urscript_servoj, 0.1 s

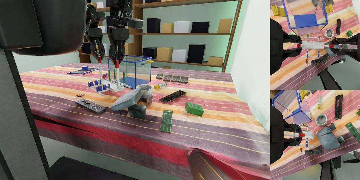R joints 45 -146 -36 -140 54 -29 27, 267 -117 187, 11 18 -98, -86 51 0, 16. L joints -84 41 -93 -121 18 46 -64, 353 29 186, -16 -27 -95, -86 52 0, 16. Camera -361 -415 321, 88 28 -38, 31 -95 0
servoj([0.7864, -2.5451, -0.6198, -2.4520, 0.9453, -0.5064, 0.4632]) # right
rq_move(211) # right
servoj([-1.4685, 0.7088, -1.6249, -2.1048, 0.3206, 0.8099, -1.1243]) # left
rq_move(211) # left

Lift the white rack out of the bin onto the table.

servoj([0.8189, -2.5522, -0.6102, -2.4453, 0.9668, -0.4881, 0.4732]) # right
rq_move(255) # right
servoj([-1.4531, 0.7073, -1.6347, -2.0947, 0.3109, 0.7982, -1.1096]) # left
rq_move(255) # left
